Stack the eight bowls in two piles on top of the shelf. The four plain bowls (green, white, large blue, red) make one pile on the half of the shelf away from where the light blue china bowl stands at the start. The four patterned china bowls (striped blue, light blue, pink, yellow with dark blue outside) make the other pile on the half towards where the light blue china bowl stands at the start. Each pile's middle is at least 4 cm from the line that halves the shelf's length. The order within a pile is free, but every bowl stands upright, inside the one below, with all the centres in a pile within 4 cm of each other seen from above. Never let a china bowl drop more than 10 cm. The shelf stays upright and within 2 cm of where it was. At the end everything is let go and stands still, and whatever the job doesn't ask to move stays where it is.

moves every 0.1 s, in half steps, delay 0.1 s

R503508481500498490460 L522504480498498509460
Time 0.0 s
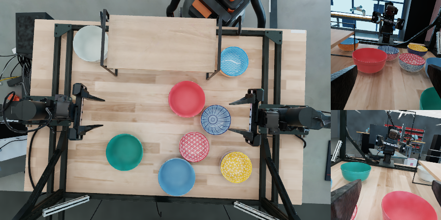C589 R553649248400497499499486599080 L448652252600508496497489401080

R506516459499494480460 L541508459496496517460
R508522451500494473468 L551506450495494520468
R505514470500496484488 L533506469495494514488
R510510473500494484500 L533506469496496517500
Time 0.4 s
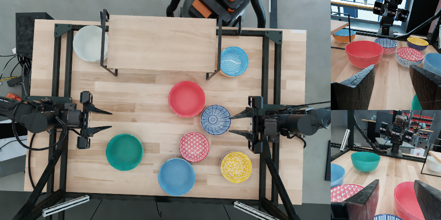C589 R554652241401509496494486599038 L455654245598519498501487401037

R516516465498492476500 L542510461496494524500
R520520458499492469500 L549508451493492529500
R520520464499494469500 L549514451494492532500
R521518468501492471500 L549512451494492532500
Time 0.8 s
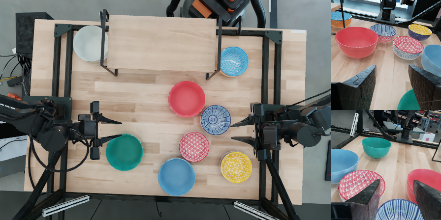C589 R557655234405528490486488598037 L464657236592538502508484402036

R523520468500490469500 L549510451494492532500
R523518469499492469500 L548510451492492533500
R523518469499492469500 L548512451492492535500
R526520471499492471500 L547512449492492535500
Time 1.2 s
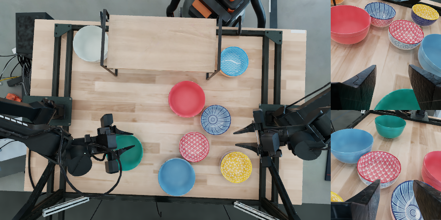C589 R562659227414548484478493597037 L474659226581559505518483403036

R526520471499492471500 L547510449492492535500
R527520468499492469500 L547510449492492533500
R529522468499492469500 L548510451494494532500
R531522466499492469500 L548510451493494531500
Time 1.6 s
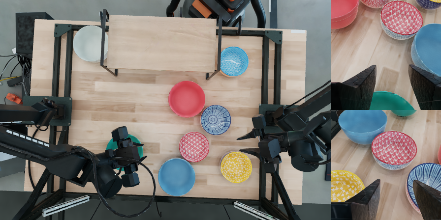C589 R568664221427565479471498596037 L483661216564576506528484405036

R528522470499492471500 L542510454494494526500
R519512479500494482500 L528508470496496517500
R516510482499496486500 L523504476497496511500
R516512484499496488500 L523504476498498509500
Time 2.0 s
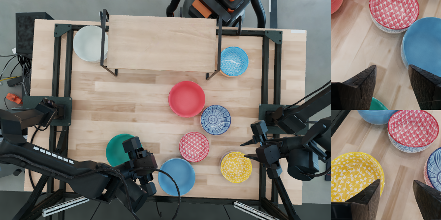C589 R572667217437574476468503595037 L489662210554584505533485407036

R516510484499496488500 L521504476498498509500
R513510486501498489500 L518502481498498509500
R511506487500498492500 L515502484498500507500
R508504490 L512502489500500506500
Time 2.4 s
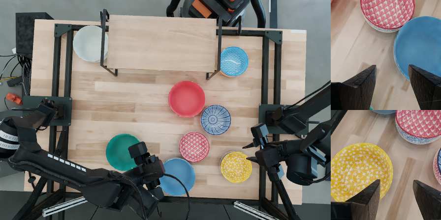C589 R575669214444579476467505594037 L493663205548588505535486407036

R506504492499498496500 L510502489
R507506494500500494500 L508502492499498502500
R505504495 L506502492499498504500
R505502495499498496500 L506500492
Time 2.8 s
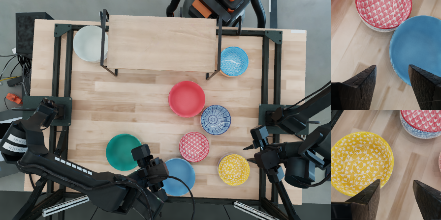C589 R576670213447581476466505594037 L495664204546589505536486408036

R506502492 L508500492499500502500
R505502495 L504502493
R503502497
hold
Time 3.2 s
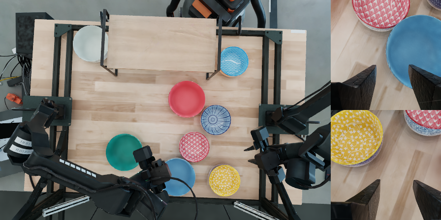C589 R577671212449582475465506594037 L496664203544589504536487408036

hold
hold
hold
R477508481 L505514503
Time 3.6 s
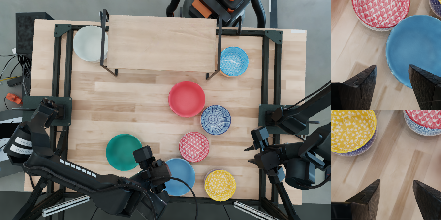C589 R577671212449582475465506594037 L496664202544589504536487408036

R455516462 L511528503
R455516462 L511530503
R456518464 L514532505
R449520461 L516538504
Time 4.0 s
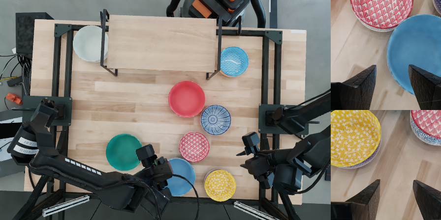C589 R569675205449583476466506594037 L498669203544589504537486408036

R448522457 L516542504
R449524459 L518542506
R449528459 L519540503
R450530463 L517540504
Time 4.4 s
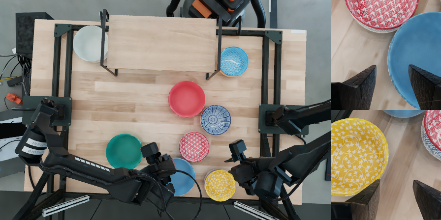C589 R560680198449583476466506594037 L501676204544590504537486408036

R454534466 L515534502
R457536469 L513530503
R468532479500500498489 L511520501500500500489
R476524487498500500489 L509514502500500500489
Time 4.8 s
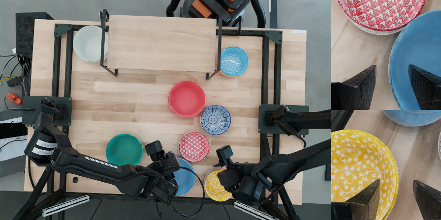C589 R551687192449583476466506594035 L504683204544590504537486408034

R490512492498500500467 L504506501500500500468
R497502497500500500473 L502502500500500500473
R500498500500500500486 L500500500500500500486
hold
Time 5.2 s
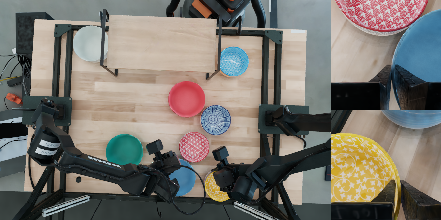C589 R549689191450583475465507594005 L504684205544590504537487408003

hold
hold
R499484504500502500496 L498484500
R500466506500504500496 L496468501500496500497
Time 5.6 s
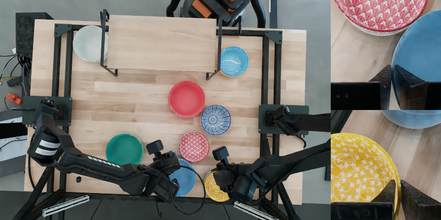C589 R549689191450583475466507594005 L504684205544590505537487408003

R495442530500510500496 L481438505498492500497
R493430553498514500496 L466418513498490500497
R490442560498514500496 L456428523500490500497
R493460553500512500496 L456444532500492500497
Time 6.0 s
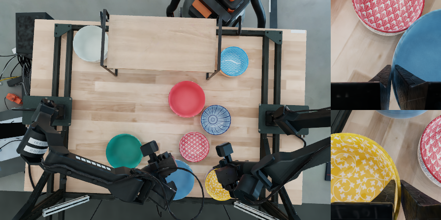C589 R548677200448583480474507596005 L499670207543590507542487410003

R494466549500510500496 L455454534500490500497
R493466553500512500496 L454458540500490500497
R490464560499514502496 L456460548498490500497
R493470553499512502496 L464468544498492500497
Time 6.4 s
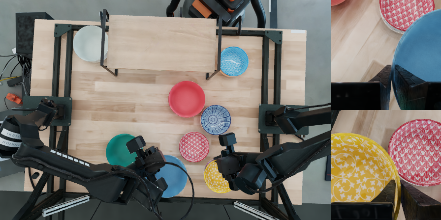C589 R547671211447583485482507598005 L490662215542590510548487413003

R493472555500514500496 L468472547500490500497
R493470562500516500496 L467472551500490500497
R491468564500516500496 L468472555500488500497
R491470564500516500496 L471470559500488500497
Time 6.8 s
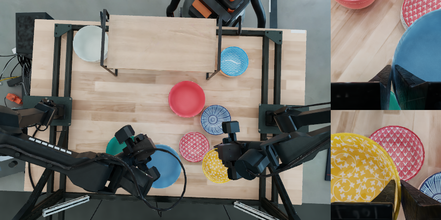C589 R546666221446583489491507599005 L484656223542590512553487416003

R492470566500516500496 L473470558500488500497
R494470565498518500496 L476474560500488500497
R494468565500518500496 L476472562500488500497
R494466565500518500496 L477472564500488500497
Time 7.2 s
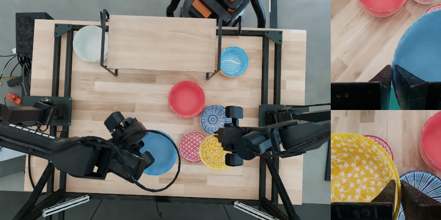C589 R544661234445584496504507600005 L479651235540590515560486421003

R493468564500518502496 L478472561498488500497
R493468564500518502496 L480474561498488500497
R494468565500518500496 L481476563500488500497
R493466564498518500496 L481474563500488500497
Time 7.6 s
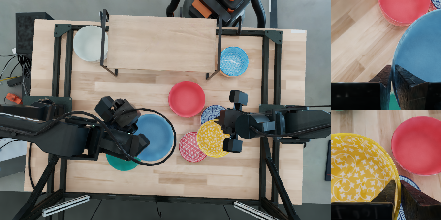C589 R543654249445583504518507598005 L474645249538591519568486428003

R493470564500518500496 L481476565500486500497
R492468566500520500496 L481476565500486500497
R493470564500520500496 L483476564500488500497
R493470564500520500496 L483476564500488500497
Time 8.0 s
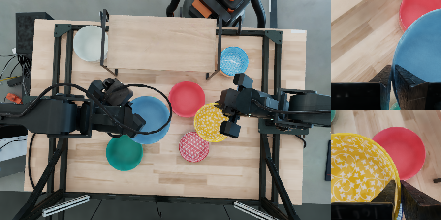C589 R542648260446584510530507595005 L470641260536591522574487434003

R492468568500520502496 L482478566500488500497
R492470566500518500496 L483480564500488500497
R492474566500518500496 L483480566500488500497
R492476568500518500496 L483480566500488500497
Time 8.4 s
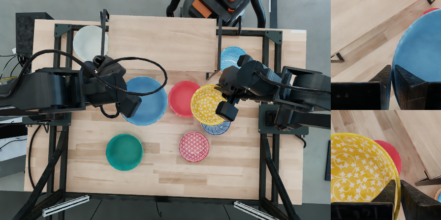C589 R540643275449584518544507590005 L466636274533591525580487441003

R492476568500520502496 L483482566500488498497
R490480568500520502496 L483488566500488500497
R491484564500516500496 L484488562500488500497
R492488558500514500496 L485488555500490500497
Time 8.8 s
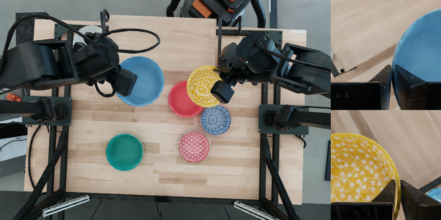C589 R539639289452584525555507583005 L463634288531591528585487448003

R496492534500508500496 L491492531
R496494526500506500496 L496496524500498500497
R495496528500506500496 L494498524500496500497
R495496530500508500496 L493498529
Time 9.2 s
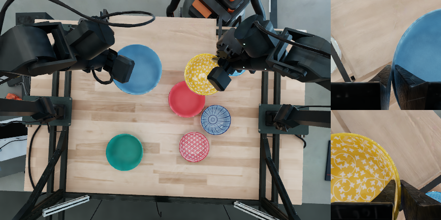C589 R538638295454584527560507580005 L461633294530591528586487451003

R496496524 L495498522500496500497
R496496517500504502496 L496498517
R498496515 L496498516
R497498511 L497498511
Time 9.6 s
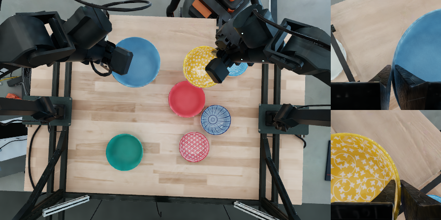C589 R537638299454584529562507578005 L460633298529591529587487453003

R497498511500502500496 L498498509500498500497
R499496511 L498498509
R496496509500504500496 L499496511
R499496511 L496498509
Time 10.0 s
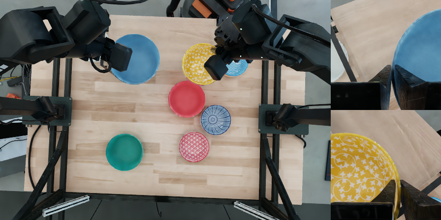C589 R537638301455584529563507577005 L459632299529591529588487454003

R500498506 L500498506
hold
hold
hold
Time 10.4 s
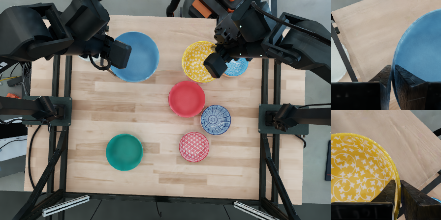C589 R537638302456585530564507576005 L459632300529591529588487454003

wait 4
R493498531500506500496 L491502529500496500497
R490496558500512500496 L482502558500492498497
R488496575502514500496 L477502572500490498497
R493496547502508500496 L486498545
